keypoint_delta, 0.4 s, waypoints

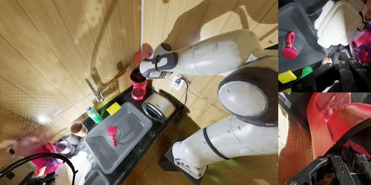R 40 575 613, -30 90 32, -94 -21 -28, 19. L -350 516 -25, -7 98 20, -94 0 -35, 0. Camera 921, 0 79 61, 100 0 0

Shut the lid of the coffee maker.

R504425498491498500500499503 L500500500496500498504500502
